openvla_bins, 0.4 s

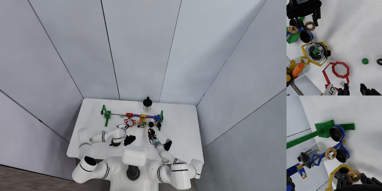R 58 317 1368, -30 -37 88, -28 91 29, 32. L -147 270 1307, 5 3 100, -76 65 2, 26. Camera 1409, 3 -54 -84

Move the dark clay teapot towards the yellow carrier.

146 124 120 178 141 106 0 121 139 131 111 129 72 112
